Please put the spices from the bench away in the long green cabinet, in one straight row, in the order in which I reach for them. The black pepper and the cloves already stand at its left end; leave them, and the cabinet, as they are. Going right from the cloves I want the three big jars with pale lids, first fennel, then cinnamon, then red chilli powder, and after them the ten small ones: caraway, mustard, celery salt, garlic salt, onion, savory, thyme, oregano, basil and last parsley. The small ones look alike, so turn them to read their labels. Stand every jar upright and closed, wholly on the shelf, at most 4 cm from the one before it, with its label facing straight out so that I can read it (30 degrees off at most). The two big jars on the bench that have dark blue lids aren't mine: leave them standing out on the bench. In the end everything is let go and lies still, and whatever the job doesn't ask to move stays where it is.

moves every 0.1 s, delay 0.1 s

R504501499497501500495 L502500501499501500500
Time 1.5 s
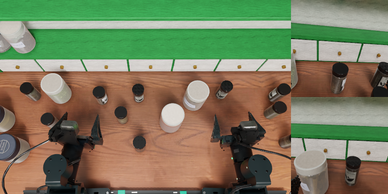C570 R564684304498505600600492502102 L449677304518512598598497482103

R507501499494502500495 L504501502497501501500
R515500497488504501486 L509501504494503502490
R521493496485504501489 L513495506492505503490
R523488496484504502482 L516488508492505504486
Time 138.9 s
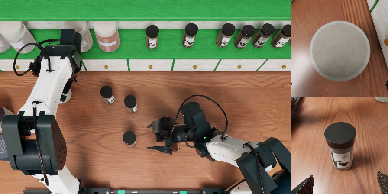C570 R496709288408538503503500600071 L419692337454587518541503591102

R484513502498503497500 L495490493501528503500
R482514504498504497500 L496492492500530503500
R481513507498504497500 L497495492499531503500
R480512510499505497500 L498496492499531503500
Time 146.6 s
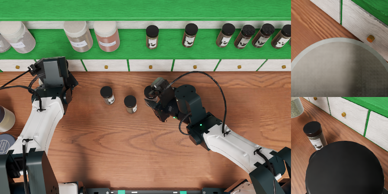C570 R500694324437545563572503570043 L415693339457576549578504562080

R528469541505525501490 L492500499503473503490
R529470541504525501490 L492501499503474504490
R529473540504525501490 L492502498503474504490
R530476540504525501490 L493502498503474504490
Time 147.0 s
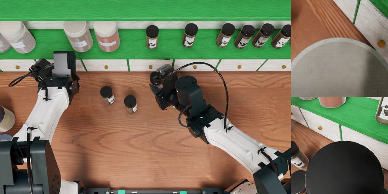C570 R505686334450543576584502554043 L415693338447576538563505578080

R530481540502525500490 L493502498503474504490
R531482539502526499490 L494502500504474505490
R532480539502526500490 L494504500504474505490
R532479539503526500490 L494506499504475506490
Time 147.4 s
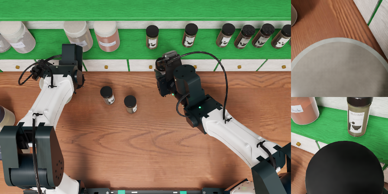C570 R510683344467544584593502536043 L414693336440577524544507589080

R533481540503526500490 L495509499504475506490
R533484540503525500490 L495512499504475506490
R531489539503523499490 L495518500505480506504
R530493539503522499490 L495523500504484506500
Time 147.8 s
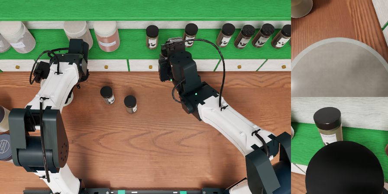C570 R515680356484543589599502517043 L414697335436576511523506597080

R525500538503517499490 L495523497502490507490
R522504537502514499490 L495523496501494507490
R518505537502510499490 L495515497500497507490
R515502537503508500490 L495511495496498506490
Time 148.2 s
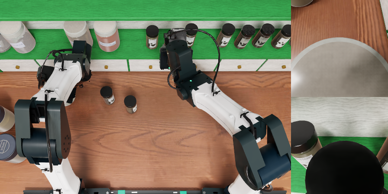C570 R518684367494544589600501506043 L414701336435575511516500599080

R514500537504506500505 L494509494495498506524
R513500536504505500500 L494509495496498506524
R512503528503504500500 L495508496496499506515
R510506519502503499500 L495508495496499505500
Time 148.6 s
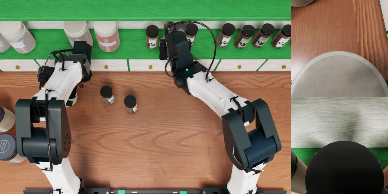C570 R519688377497543590600501503043 L413701336434575510516500599102

R504502510502502499500 L499505495496499505500
R500500505 L503502495496499505500
R501500503501502499514 L514492496497499504500
R504500503501502499511 L522483499499499503500
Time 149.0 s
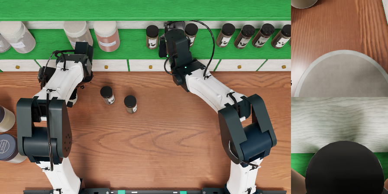C570 R518688378497542591600502503047 L415700334433574507516505599102

R505500503501503499506 L526479501
R505499503501503499500 L526479502502499502500
R506499498501503499500 L524484501502500499493
R506498493501503499500 L523489501502502497493
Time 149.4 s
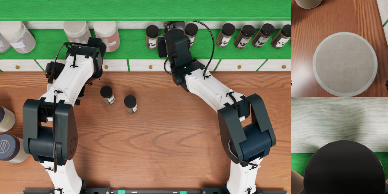C570 R518689378497542591600502503054 L424691334433573508518505598099

R506497481 L523493499500503494486
R507497469 L525493497500505492489
R506491461501499499500 L527492497500506491484
R505481461503497500500 L528490496500507490488
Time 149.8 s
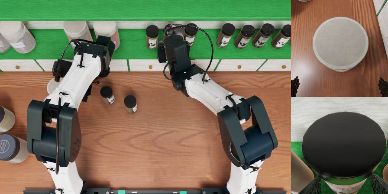C570 R518692371497544590600501503054 L432690334438577511522505597080

R504484461502491500504 L529490496499508489493
R500493461501486499500 L529491497498509488500
R495502460500480499512 L529492496497509488500
R493508460499476498510 L530493496497510488500
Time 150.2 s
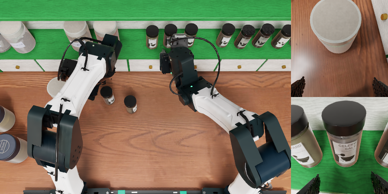C570 R518689360487542590599502513062 L440689334447584514530503595073

R491509459499473498510 L530494495497510487500
R491509460499472498505 L530494495496511487500
R493508461500472499500 L530494495496511487500
R493509461501471499500 L531495495495511487500
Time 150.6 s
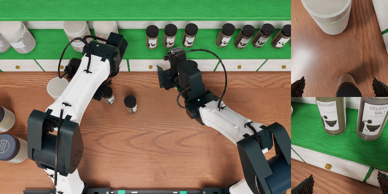C570 R514694349465544582592502539071 L449688333459590516539502592073

R492510459501471499500 L532497494495512487500
R492510458501470499500 L532498495495512487500
R492509458502470500500 L528505495495511488500
R492508459503470501500 L524510497495510488500
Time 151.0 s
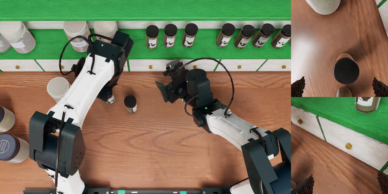C570 R512699338443546569578503562071 L458689332471595515548501588073

R491509458503470501500 L514517498496508492500
R491510457503471501500 L507522498496506495500
R490511457504471502500 L501520494495504498500
R490512458503472502500 L499515492495502499500
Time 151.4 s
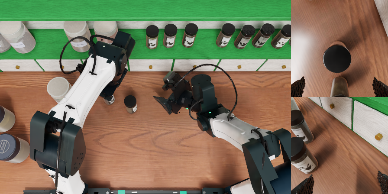C570 R508702327426544551558503582071 L462692333479597516553498585073

R494510469502479502500 L498512493496501500500
R493515474501482501500 L498511493496501500500
R493518476500485501500 L497511494496501500500
R492518478499486500500 L497510494496501500500
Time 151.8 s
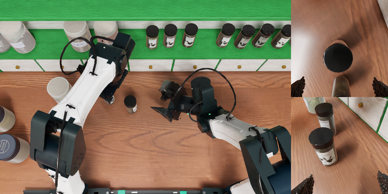C570 R504704321417541537541501591071 L462693333480597515554498584073

R494513480499489500500 L498508495497501500500
R493510485499492500500 L500505497
R491508489500494500500 L500503499
R491508492500495500500
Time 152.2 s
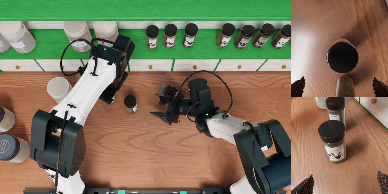C570 R502708318414541531535502594071 L462694332480597513555500584073

R492506495500496501500
R492504497500497501500
R492503498
R492501498
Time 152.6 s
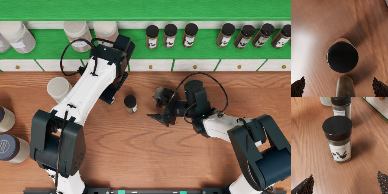C570 R499710317414542528532502595071 L463694332480597513555500584073

R495499499
R497499500
R499498501
hold
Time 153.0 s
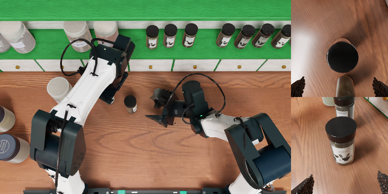C570 R498710317413541528531502595071 L462695332480597513555500584073

R499498500
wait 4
R498500500 L496498499501503501500
R496500501 L493497499501506502500
R492502503 L485492496502513503500
R489506504 L479484496504519504500
R486509505 L473476495506524505500
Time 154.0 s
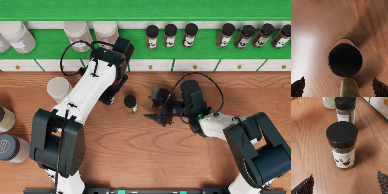C570 R495710317412540527530502595071 L460697330480597513562503578073

R485511506 L472471497507527505500
R484511507499503498500 L471472496507529506500
R484511508500504498500 L471475495506530507500
R484512509500504499500 L472476494506530507500
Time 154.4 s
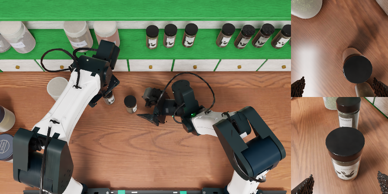C570 R489712319412540526529501596071 L453691330483596524580499560073

R484513509499503499500 L473476494506530506500
R485514508498503498500 L474477493507530505500
R485513508499503498500 L477478493507531505500
R491509507500503499500 L486483494505524503500
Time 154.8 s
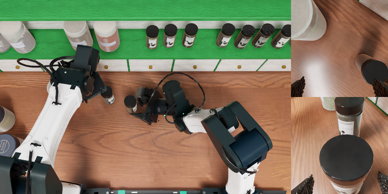C570 R483716320412540526530502595071 L445686328486593534593500537073

R494508506500503499500 L490484495504522503500
R496507505499503498500 L491486495505520502500
R495507504 L489485495506519501500
R497506503 L493485496506515501500
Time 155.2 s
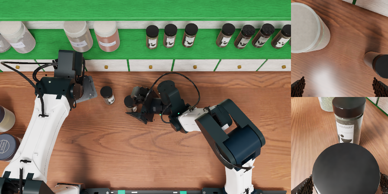C570 R480716322412540527530501595071 L441684327491592539598501519073

R501507502 L496487497505514500500
R502506502 L497488497505512500500
R502506502 L495488497505512500500
R502506502 L495486498506512500500
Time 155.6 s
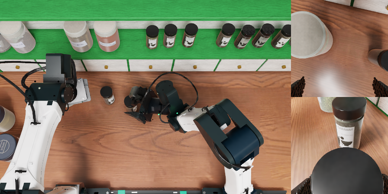C570 R479717322413540528531502595071 L439683326495591541600502509073

R502506502 L495487498506512499500
R502505501 L497487498506510499500
R502503501 L500489498505508499500
R501501501 L503490499504505499500
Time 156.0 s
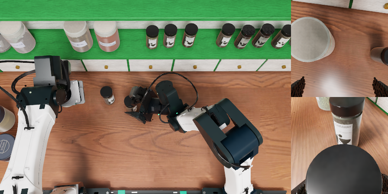C570 R480718322413541529532502595071 L437681326499590543600501500073

R501501500 L503491499504503499500
L502491499504502499500
L502491499504502500500
L501492499503501500500
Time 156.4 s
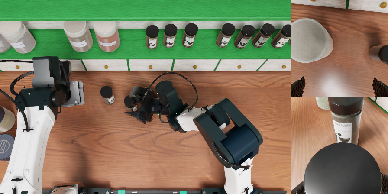C570 R480718322414541529532502595071 L437680325500589545600501498073

L500495500
hold
hold
hold
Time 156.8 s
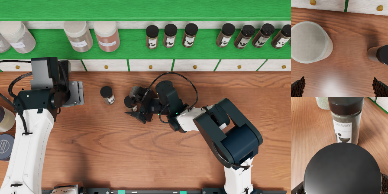C570 R480718322414541529532502595071 L437679325500589546600501497073

R500500500500500500460
R500500500501500500460
R500500500501500500481
R500500500500500500490
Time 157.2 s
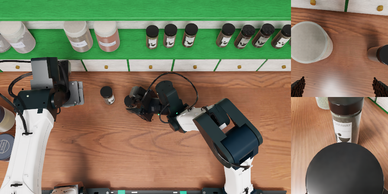C570 R480718322414541529532502595043 L437679325500589546600501497073

R500500500500500500489
R500500500500500500489
R501491500 L498501499502501500500
R501482500 L496502498503502500500
R512472505501504501490 L493506494506504500513
R522463511502508502490 L492510491507505500513
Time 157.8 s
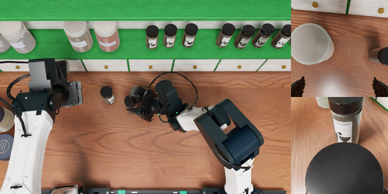C570 R481717322415544528533504594043 L435679325500586550600501497079

R527459513503510502490 L493511490507506500506
R532465515502514501490 L492513489509508500512
R533472514501515501490 L489516488511510500512
R534478514500517501490 L488518486512512499511
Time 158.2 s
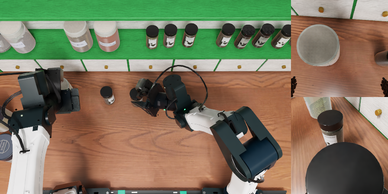C570 R488707326418542538543501590043 L430682322501579561600502495097

R536479515500518501490 L491519486513513499506
R537479515500518501490 L493519486514514498500
R538479515500519500490 L495518486515515498500
R538479515500519500490 L496518487515515497500
